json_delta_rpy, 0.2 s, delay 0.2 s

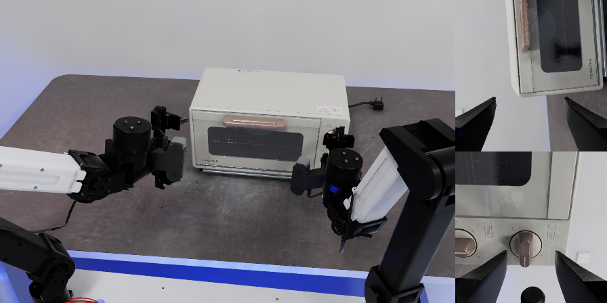R 361 -219 159, 100 -3 2, -2 1 100, 49. L 288 107 198, 91 -37 -19, -18 7 -98, 70. Camera -485 -78 734, 80 9 -59, 11 -99 0

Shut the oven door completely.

{"right": {"position": {"x": 1.8, "y": -0.1, "z": -0.3}}, "left": {"position": {"x": 0.1, "y": -0.3, "z": -0.2}, "rotation": {"roll": -0.2, "pitch": -0.1, "yaw": -0.5}, "grip": 0.79}}
